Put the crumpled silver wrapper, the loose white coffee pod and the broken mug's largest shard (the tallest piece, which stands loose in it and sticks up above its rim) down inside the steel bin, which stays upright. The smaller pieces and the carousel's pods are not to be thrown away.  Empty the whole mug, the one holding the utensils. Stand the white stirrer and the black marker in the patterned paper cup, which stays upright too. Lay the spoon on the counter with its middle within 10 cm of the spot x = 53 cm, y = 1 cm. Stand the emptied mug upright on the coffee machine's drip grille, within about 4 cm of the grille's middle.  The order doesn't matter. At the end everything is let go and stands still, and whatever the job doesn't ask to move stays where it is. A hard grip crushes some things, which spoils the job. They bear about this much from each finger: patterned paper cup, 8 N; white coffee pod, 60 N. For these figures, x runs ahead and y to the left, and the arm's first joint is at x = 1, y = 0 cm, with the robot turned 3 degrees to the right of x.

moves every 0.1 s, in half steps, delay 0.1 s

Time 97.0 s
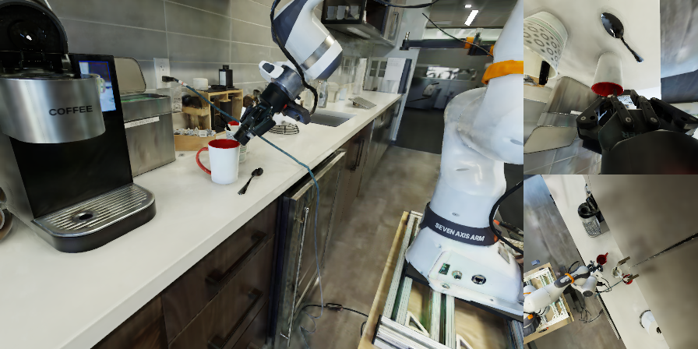C523 R487551425439574473545505411036e602437381

R483484489496494507500
R490490494498496503500
R495496497
hold
hold
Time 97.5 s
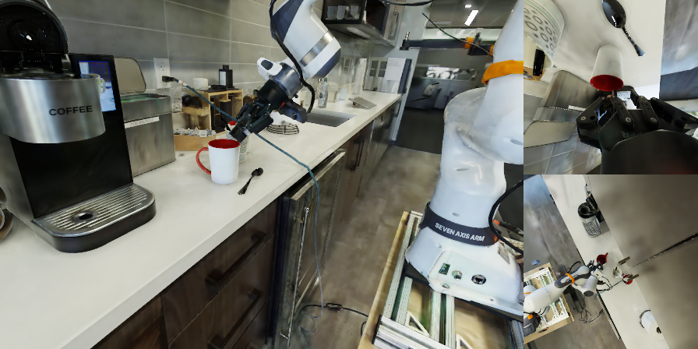C523 R485548423437572470548506412036e602437381

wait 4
R495514497
R489526495
R480548490
R471566489
R472564492
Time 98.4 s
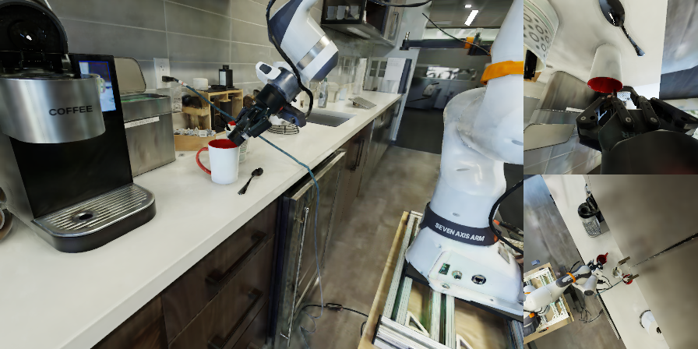C523 R484552421437571469548505412036e599438381

R473558497
R481538504
R488520509506502499500
R494508510506502499500
R496502510
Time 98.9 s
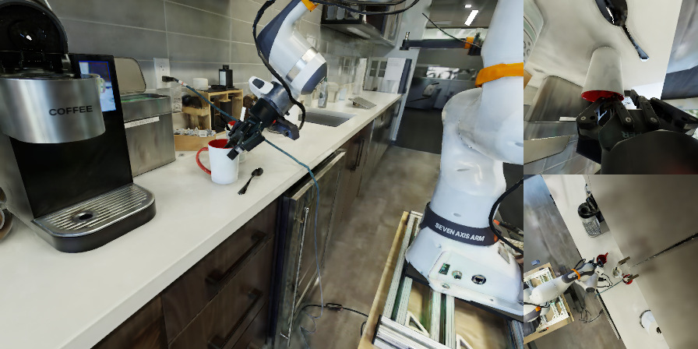C523 R480560419437571468549504413036e591439383

R499502506
R500504507
R501504506506502499464
R501504503503502499464
R502504501503502499466
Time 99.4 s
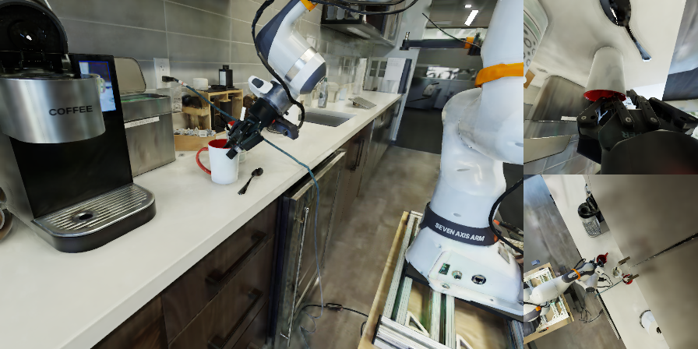C523 R480560420437571469548505412034e591439383

R503504499500500500476
R503502499500500500485
R504502500500500500491
R504502500500500500491
R504502500500500500491
R504488500
R506474499
R502442497
R501408494500498500491
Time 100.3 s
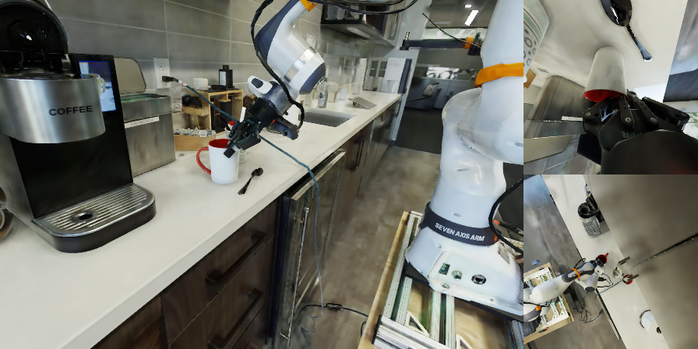C523 R479560420437572470548506412009e591439383

R488394474500490500491
R473386453499484502491
R450394410499472502491
R432406378497460501491
R415428353496454500491
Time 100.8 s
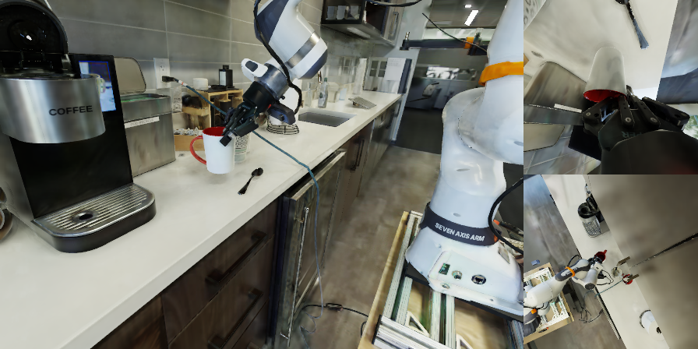C523 R477550416441574468554507416009e596438381

R403444343496450500491
R390470351494452499491
R380492364495454497491
R381510395497462498491
R387518420496468500491
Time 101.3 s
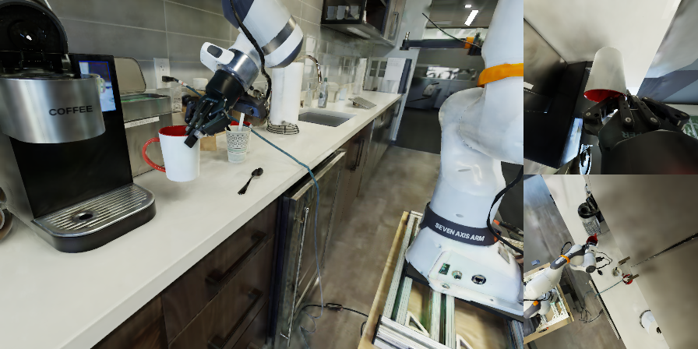C523 R460544385453573450577507437009e587440379

R409512450497476501491
R428502472497482501491
R452486486496488502491
R469476493496492502491
R481470493496494502491
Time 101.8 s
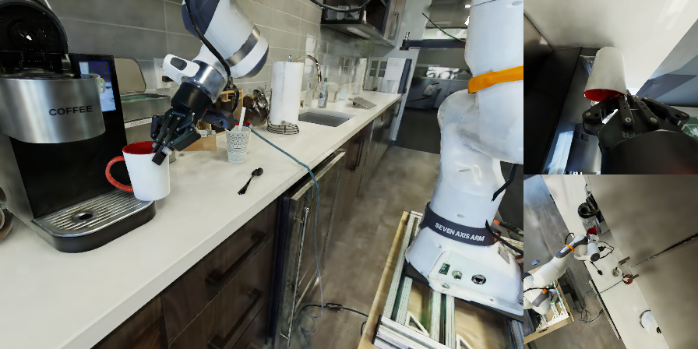C523 R448550377460573445584506446009e573445379

R487466494496496502491
R490466494496496502491
R493468493497496501491
R493472496
R498482499
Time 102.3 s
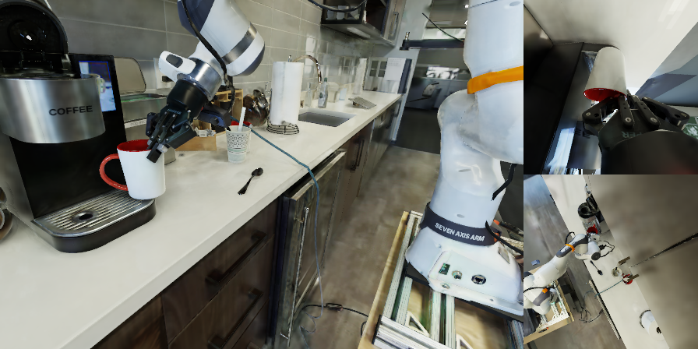C523 R446548376460572443585506447009e572446379

R503490502
R506498501
R507500500
R505500496
R505500496
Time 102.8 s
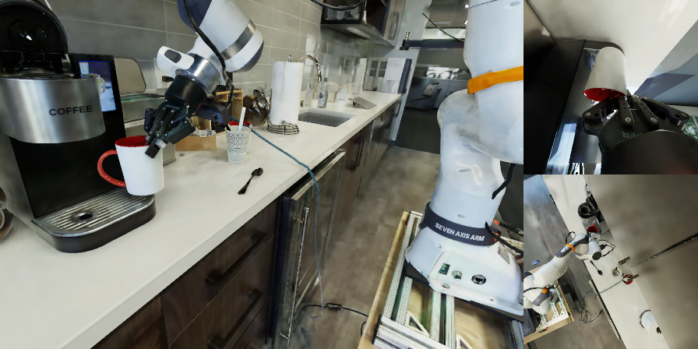C523 R445546377460572443585506448009e572446379

R504498498
hold
R503498502
hold
hold
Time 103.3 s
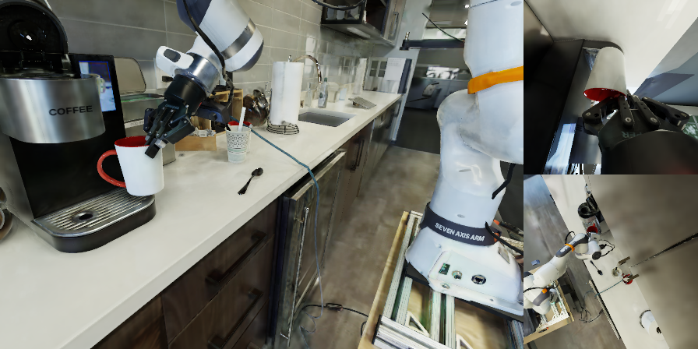C523 R445546376460572443585506448009e572446379

R503502499
R503502499
R503504499
R503502499
hold
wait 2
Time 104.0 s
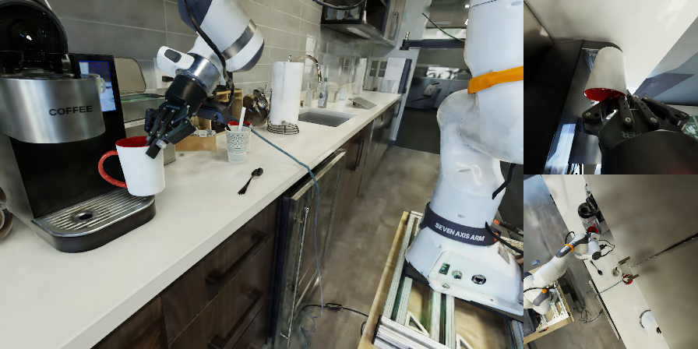C523 R446546376461572443585505448009e572445379

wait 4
R494502491
R487502483
R474504463
R458504446
R448506437
R438508433
R437518446
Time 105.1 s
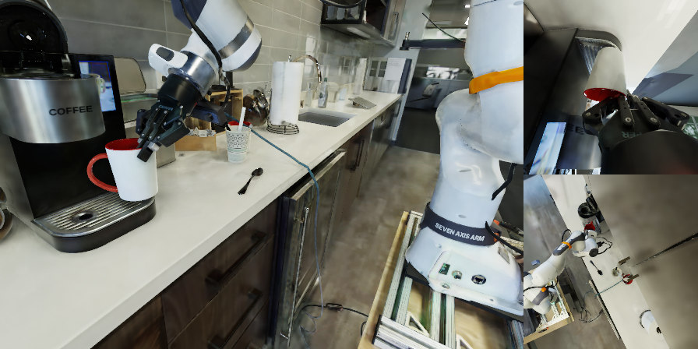C523 R444546368461572443586506449009e571446377

R439526462
R447532479
R453534489
R458526495
R462518497496504502491
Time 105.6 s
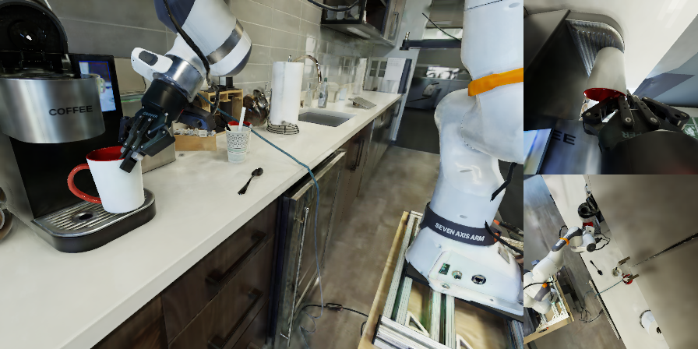C523 R440549361462573444586505449009e568447376

R465510499496504502491
R468506499495502504491
R468506499
R471506498
R474508500
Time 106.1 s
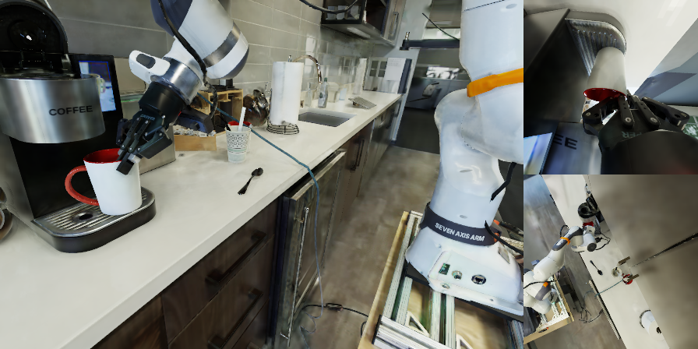C523 R438549361461572443585505448009e566448376

R481508500
R489506503501500503527
R496502502502500501527
R501500503502500501526
R507506504501500498517
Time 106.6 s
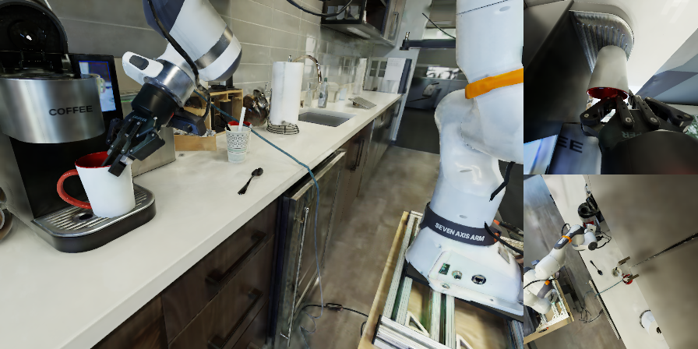C523 R434549361460571442585506448023e564450376

R512512503501500498509
R512512500
R517502503
R519492507
R524472518
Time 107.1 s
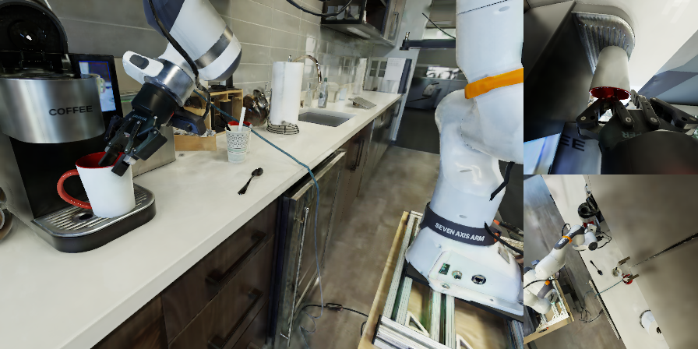C523 R434549361459571443585506448036e564450376

R532454527
R544434539
R556422547
R564418549499498494500
R568418550498498492500
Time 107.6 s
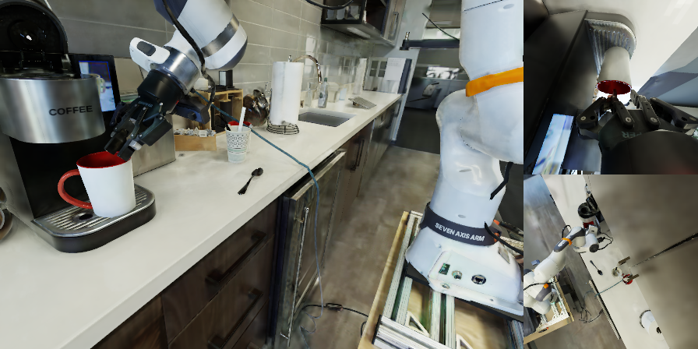C523 R435542368457571444585509448036e568448378

R562436536498498492500
R556454523496498491500
R547474508496500491500
R538490500496500491500
R533496497498498492500
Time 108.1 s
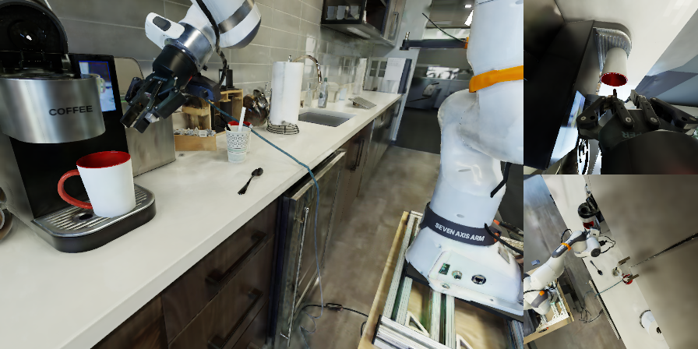C523 R440532374457570443585509448036e575444379

R531498496498498492500
R528496496498498492500
R528494496498498492500
R525494497500500493500
R517492499
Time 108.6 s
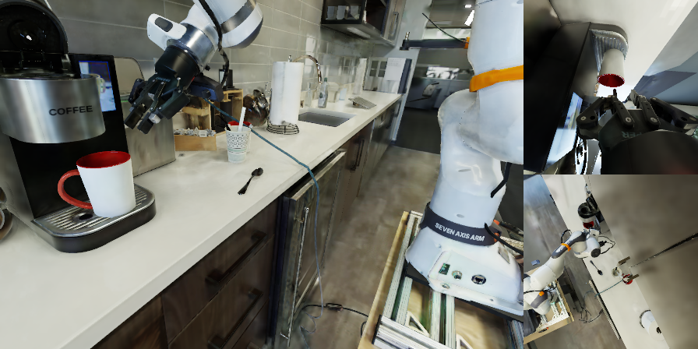C523 R442532374459571443585507448036e575444379

R511496497
R505498496
hold
R497504498
R494504501
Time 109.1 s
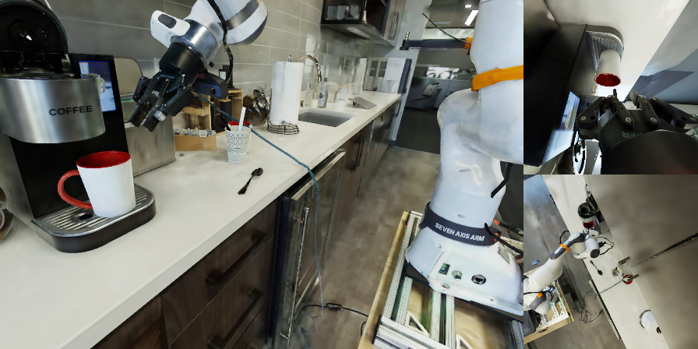C523 R445531374460572443585505448036e578443378

R493502503
R493502503
R493502503
R494502501
R494502501
R494502501
R494502501
R494502501
R494502501
R494502501
R494502501
R494502501
R494500501
R494500501
R494498501
R497500501
R497500501
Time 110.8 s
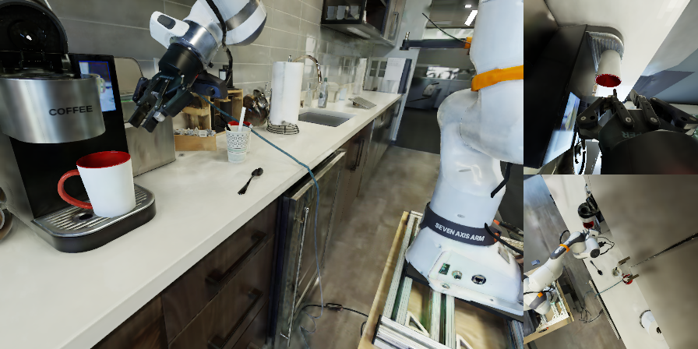C523 R444532374460572443585506448036e577443378

hold
hold
hold
hold
hold
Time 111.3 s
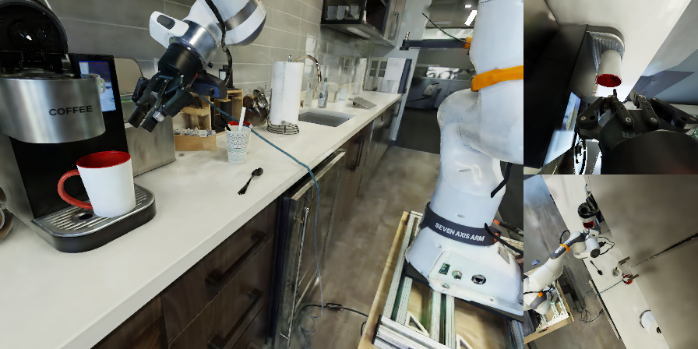C523 R444532374460572443585506448036e577443378

hold
hold
hold
hold
hold
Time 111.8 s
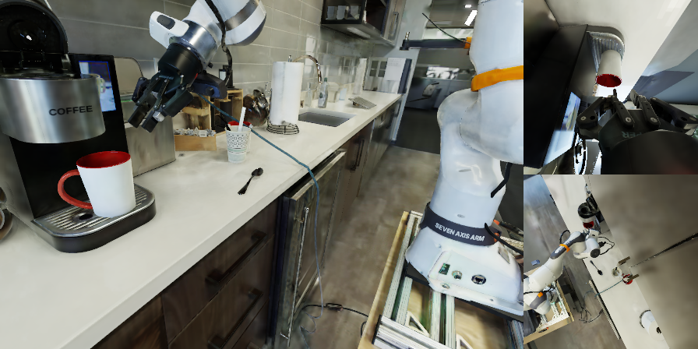C523 R444532374460572443585506448036e577443378

hold
hold
hold
hold
hold
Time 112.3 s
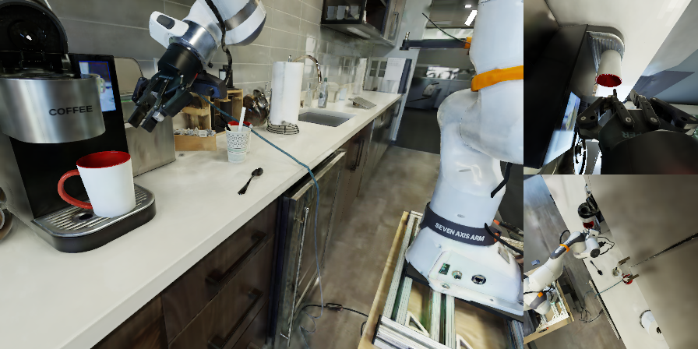C523 R444532374460572443585506448036e577443378

done
